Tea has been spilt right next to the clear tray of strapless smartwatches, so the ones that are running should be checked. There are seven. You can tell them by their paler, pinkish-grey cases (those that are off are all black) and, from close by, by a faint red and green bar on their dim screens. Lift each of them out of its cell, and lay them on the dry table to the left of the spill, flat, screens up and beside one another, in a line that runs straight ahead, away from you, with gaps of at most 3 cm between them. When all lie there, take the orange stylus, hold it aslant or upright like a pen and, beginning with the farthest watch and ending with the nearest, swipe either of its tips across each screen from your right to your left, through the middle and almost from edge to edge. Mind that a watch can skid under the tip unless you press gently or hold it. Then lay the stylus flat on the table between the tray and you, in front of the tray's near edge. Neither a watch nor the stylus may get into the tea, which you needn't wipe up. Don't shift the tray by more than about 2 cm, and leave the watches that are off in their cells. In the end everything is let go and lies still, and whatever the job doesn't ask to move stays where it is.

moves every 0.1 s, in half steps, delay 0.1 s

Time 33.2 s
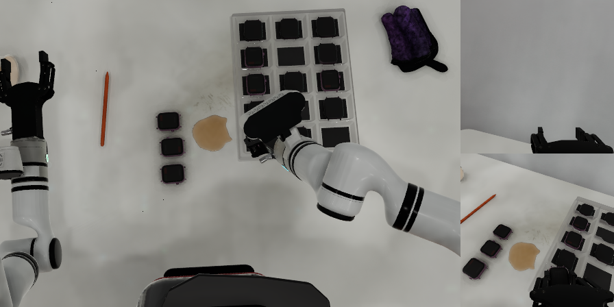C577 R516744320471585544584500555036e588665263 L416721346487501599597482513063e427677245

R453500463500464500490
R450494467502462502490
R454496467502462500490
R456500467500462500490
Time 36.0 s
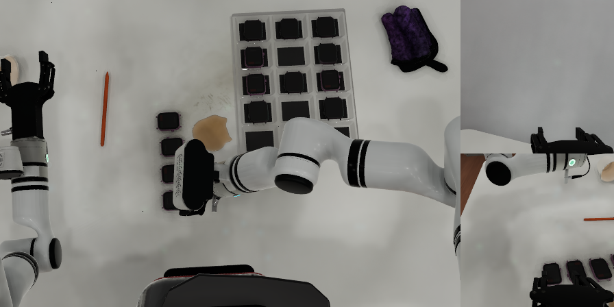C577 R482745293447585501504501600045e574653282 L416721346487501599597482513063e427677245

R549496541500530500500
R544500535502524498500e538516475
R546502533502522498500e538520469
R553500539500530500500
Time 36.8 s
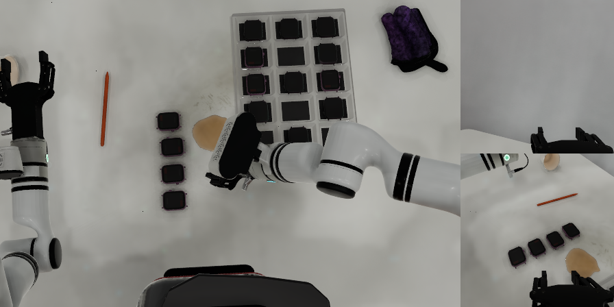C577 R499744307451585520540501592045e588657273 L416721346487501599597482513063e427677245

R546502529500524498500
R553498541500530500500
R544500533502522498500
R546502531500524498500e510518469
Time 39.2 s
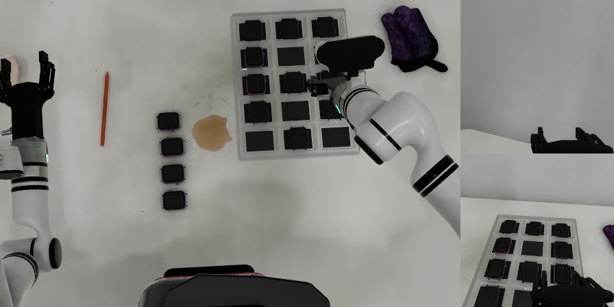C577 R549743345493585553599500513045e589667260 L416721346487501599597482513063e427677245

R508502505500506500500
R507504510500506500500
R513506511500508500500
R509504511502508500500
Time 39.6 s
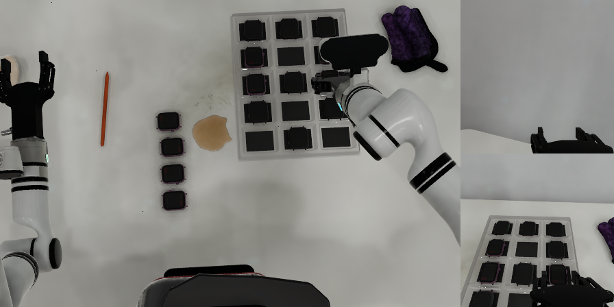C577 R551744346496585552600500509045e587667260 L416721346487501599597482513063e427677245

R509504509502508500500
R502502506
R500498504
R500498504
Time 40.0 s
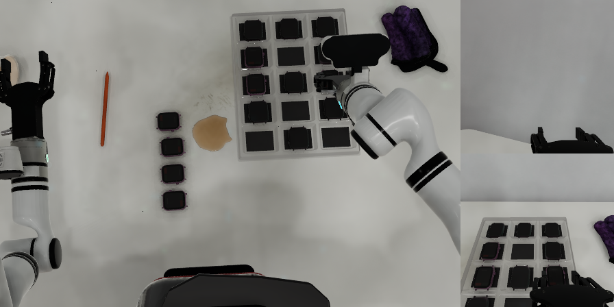C577 R553745347498585553600500505045e586668261 L416721346487501599597482513063e427677245

R500498504
R500498504
R500498504
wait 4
R500512504
R501524508
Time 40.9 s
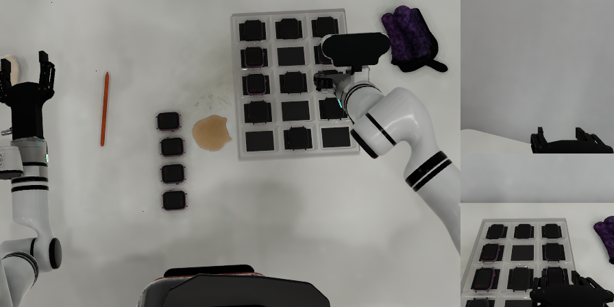C577 R553745348498585553600500504045e586668261 L416721346487501599597482513063e427677245

R498528506
R496526502
R496524500
R498522498
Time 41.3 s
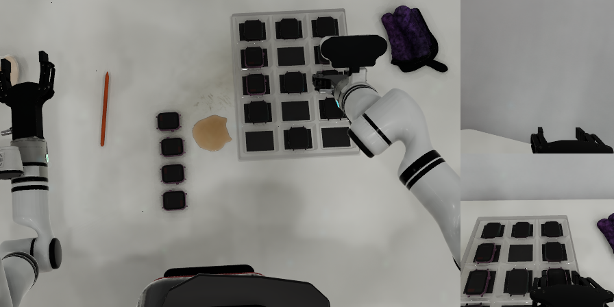C577 R553750349498585553600500503045e584669261 L416721346487501599597482513063e427677245

R498512498500498500480
R498506498498498500480
R500502498498500500488
R502502498500500500490
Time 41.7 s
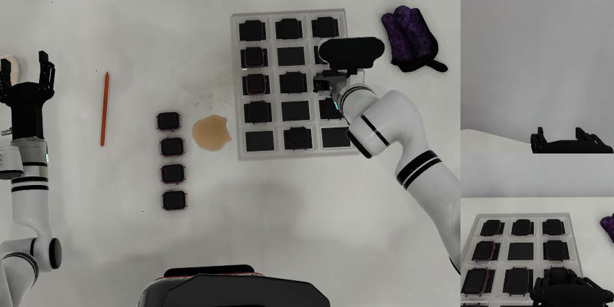C577 R552752349498585553600500504036e583669262 L416721346487501599597482513063e427677245

R502502498500500500490
R502502498500500500490
R502484498
R502464498
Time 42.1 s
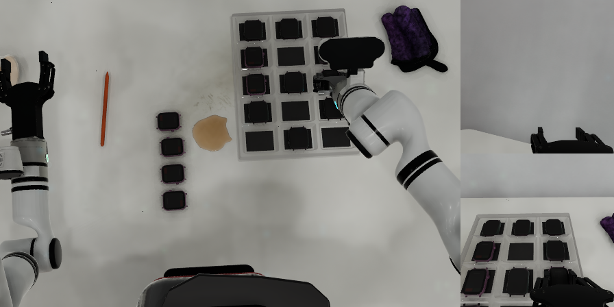C577 R552752349498585553600500504036e583669261 L416721346487501599597482513063e427677245

R483454487500490500490
R468454472500480500490
R457474459500472500490
R457494453500470498490
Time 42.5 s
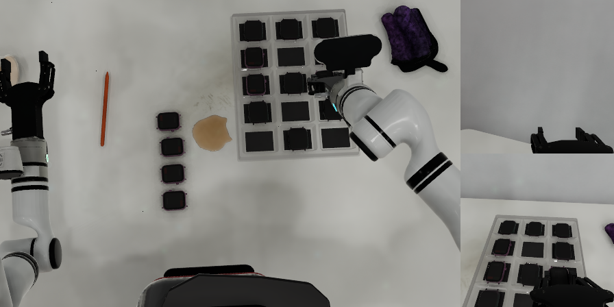C577 R547744345492585552599501514036e587668260 L416721346487501599597482513063e427677245

R467502460500478500490e508508475
R463498462502476502490e508508475
R453500455500472502490
R457500461500478500490
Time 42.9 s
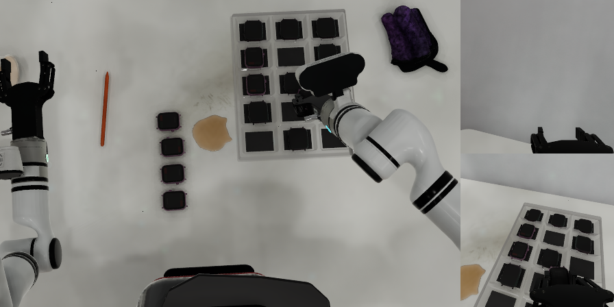C577 R538744336482585550594500534036e590668256 L416721346487501599597482513063e427677245

R462498465502478500490
R453498455500470500490
R461498463500476500490
R464496466502476500490e503502490
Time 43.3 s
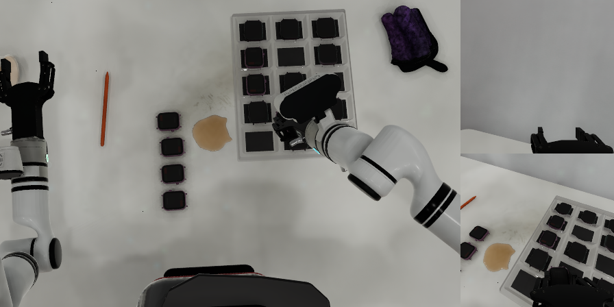C577 R530744327474585545587500549036e592668255 L416721346487501599597482513063e427677245

R455498455502470500490
R457500459498478502490
R457498463500478502490
R453498459502472500490
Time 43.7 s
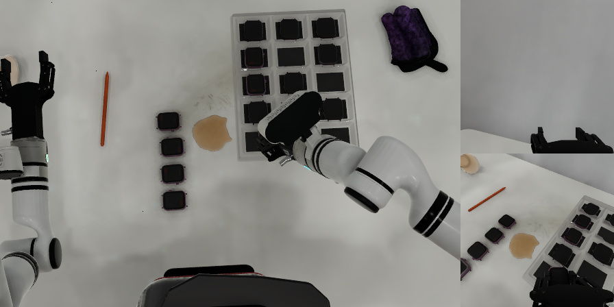C577 R521745318466585540576500565036e592668254 L416721346487501599597482513063e427677245

R457496463500476502490
R460494465500476502490
R453498457502470500490
R457496463502474502490e490502505
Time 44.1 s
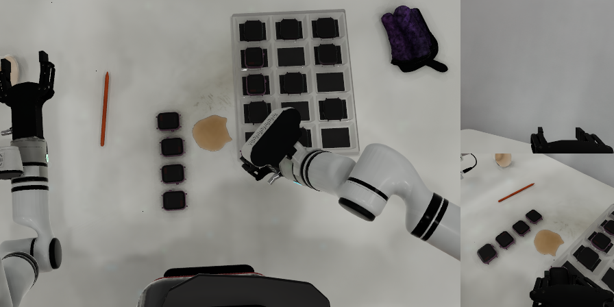C577 R513745309459585532562501578036e592667255 L416721346487501599597482513063e427677245

R458494465502476502490e488504505
R449498455500472502490
R453498459500474502490
R456496465500476502490
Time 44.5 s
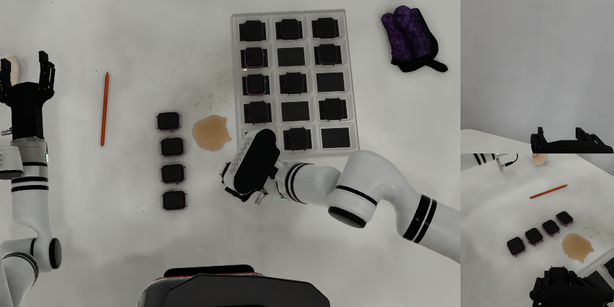C577 R504745300453585524546500589036e591667258 L416721346487501599597482513063e427677245

R451498457500472500490
R455496463500476500490
R455498463500476500490e475506512
R451500455500470500490e469506514
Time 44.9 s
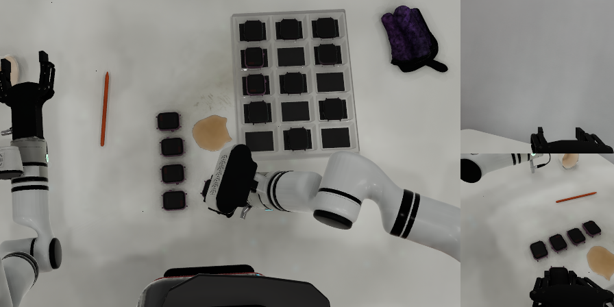C577 R495745292450585515529500596036e587666262 L416721346487501599597482513063e427677245

R455498459500476502490
R455498461500476502490
R451500453500472500490
R455496461500476502490
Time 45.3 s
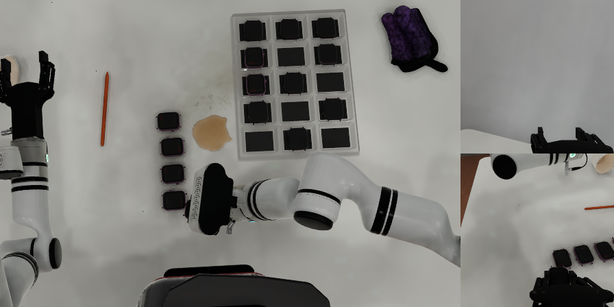C577 R487745283448585505510501600036e581667265 L416721346487501599597482513063e427677245

R458514469500480502490
R458532475502480500490
R469536482500488500490
R484532495
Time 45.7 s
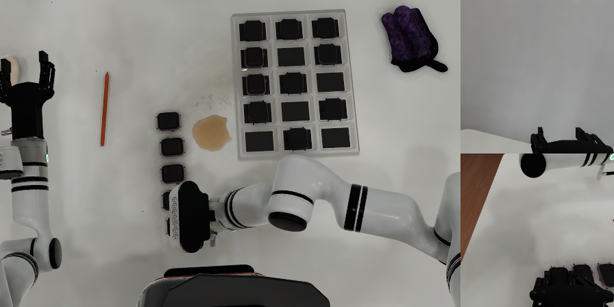C577 R479749277447585497495500600036e574667268 L416721346487501599597482513063e427677245

R496520500500500500514
R496506498500500500510
R496500498500500502506
hold
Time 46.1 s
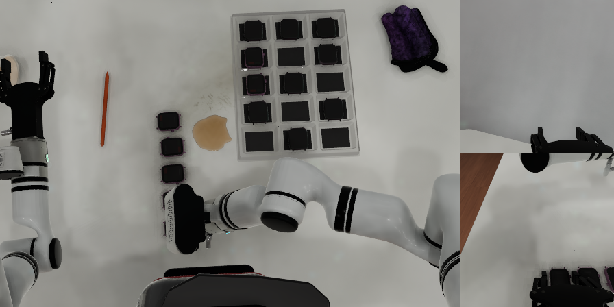C577 R478753277447585497495501600045e572668268 L416721346487501599597482513063e427677245

hold
hold
R504480500
R506460500
R514458525502512500500e525486512
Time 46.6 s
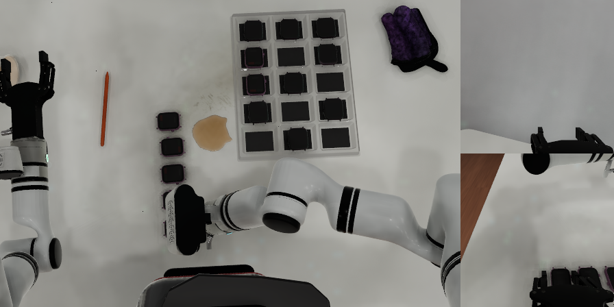C577 R478750276447585496495501600045e573668268 L416721346487501599597482513063e427677245

R525464546502526500500e528490504
R532480560502532500500
R534494560502536500500
R536500560502538500500
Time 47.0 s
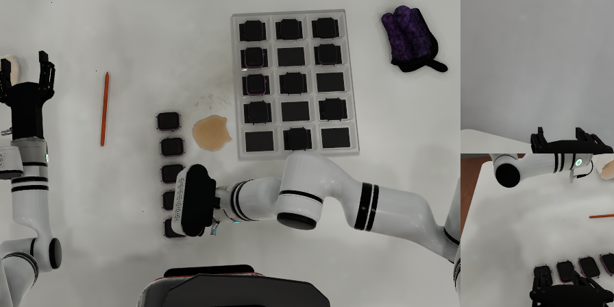C577 R483745285447585507514501599045e578667267 L416721346487501599597482513063e427677245

R532496558500538500500
R530496560500538500500
R528496556500536500500
R528496554500536500500
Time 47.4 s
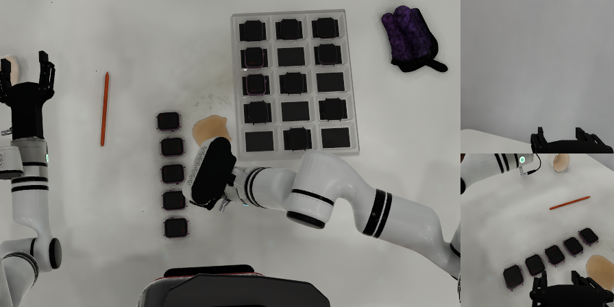C577 R490744298452585522542500591045e579670262 L416721346487501599597482513063e427677245

R528496556500538502500
R528496556500538502500
R530500558500538500500
R530500556500538500500
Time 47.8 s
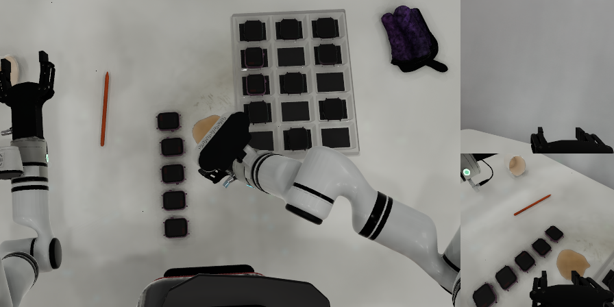C577 R496744311460585535566500576045e577672259 L416721346487501599597482513063e427677245

R528498556500536500500e481500509
R528498556500536500500e479496517
R528494562502536498500
R528496560502538500500
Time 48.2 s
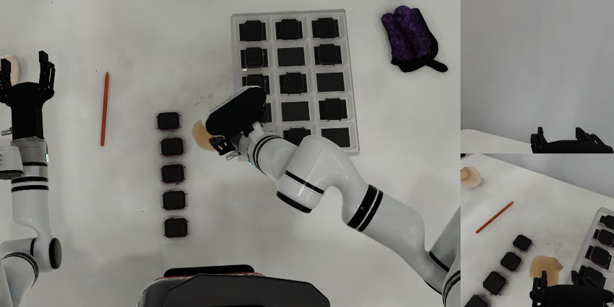C577 R503744323471585544584501554045e573673260 L416721346487501599597482513063e427677245

R524496557500536500500
R526496554500536500500e474482536
R521496551502532500500e479476542
R517494541502518498500
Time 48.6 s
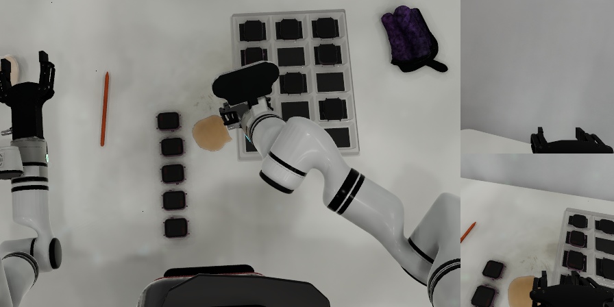C577 R508744333483585550595502530045e567672263 L416721346487501599597482513063e427677245

R518496533500516498500
R516500527500518500500
R512502523502516500500e492482527
R509500519500512500500e496478530
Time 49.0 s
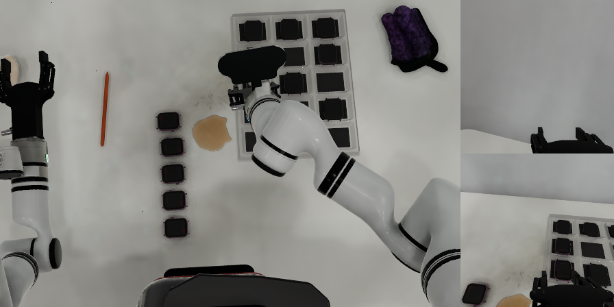C577 R513744341492585552599501515045e564669267 L416721346487501599597482513063e427677245

R509496521502508498500
R511500517502508500500
R507504510500506502500e501488516
R507504510500508502500e501484520
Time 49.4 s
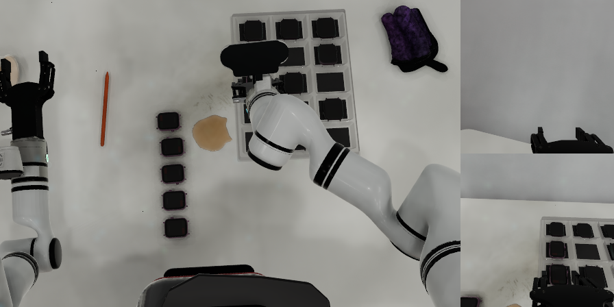C577 R515744344495585553600500508045e563666271 L416721346487501599597482513063e427677245

R511502515502506498500
R509502511502506498500
R502500504
Re502494506
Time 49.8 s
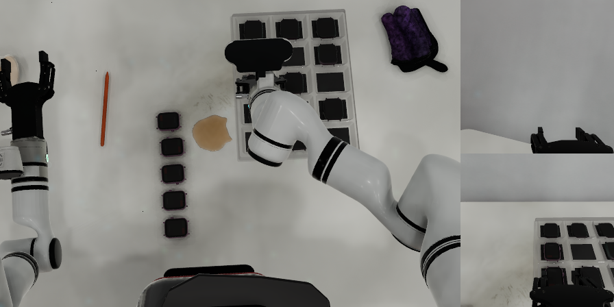C577 R517745346498585553600500504045e562664273 L416721346487501599597482513063e427677245

Re504494506
R500496504
R500498504
hold
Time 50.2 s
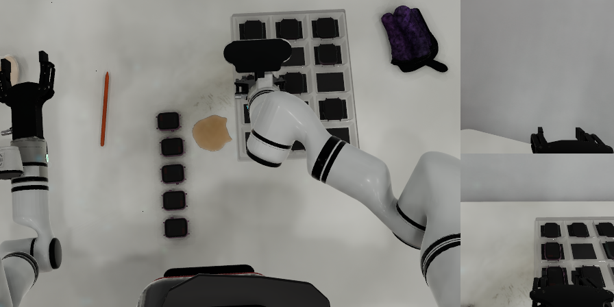C577 R517745345499585553600500503045e562664274 L416721346487501599597482513063e427677245

hold
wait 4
R498514504
R499528510
R496528506
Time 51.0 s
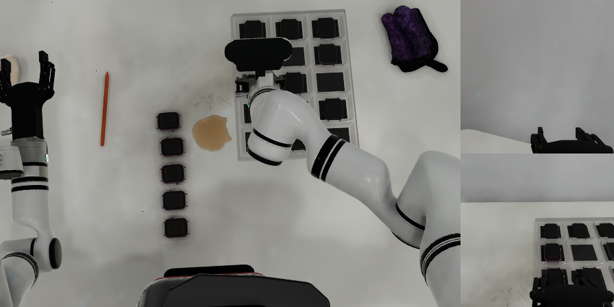C577 R517747347499585553600500503045e562664274 L416721346487501599597482513063e427677245

R494524500
R494522498e495492508
R498520496e497490510
R498506504500498500480
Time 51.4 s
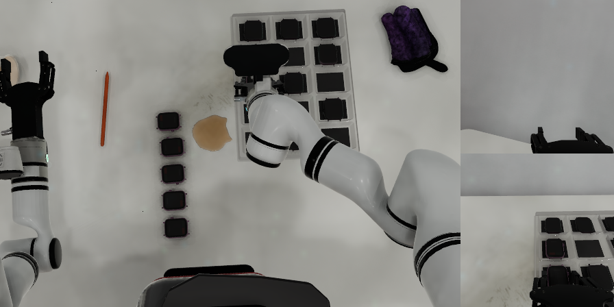C577 R516752347498585553600500503045e559663274 L416721346487501599597482513063e427677245

R502502502500500500480
R500500500500500500488
R500500500500500500488
R500500500500500500488
R500482500
R500466502
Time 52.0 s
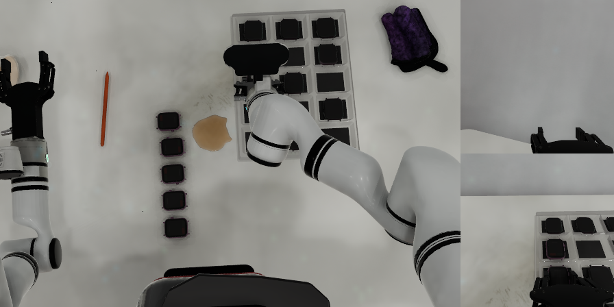C577 R516752347498585553600500503038e560662275 L416721346487501599597482513063e427677245

R495456486500490502490
R496452466500482500490
R496474446500474500490
R496494434500468500490
